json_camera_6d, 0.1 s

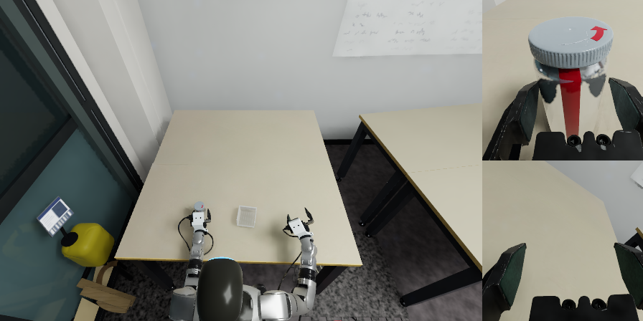R 261 246 1033, -11 -71 70, 84 -45 -31, 82. L -203 259 1130, -8 -66 75, 100 -8 3, 65. Camera 1066, -2 -67 -74
{"right": {"position": [0.261, 0.246, 1.033], "rotation": [-0.532, -0.551, -0.642, 0.839, -0.445, -0.313], "gripper": 0.082}, "left": {"position": [-0.203, 0.259, 1.130], "rotation": [-0.040, -0.751, -0.659, 0.996, -0.081, 0.032], "gripper": 0.065}}

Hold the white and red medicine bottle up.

{"right": {"position": [0.228, 0.242, 1.008], "rotation": [-0.776, -0.328, -0.538, 0.594, -0.665, -0.452], "gripper": 0.082}, "left": {"position": [-0.205, 0.256, 1.132], "rotation": [-0.039, -0.746, -0.665, 0.996, -0.080, 0.031], "gripper": 0.023}}
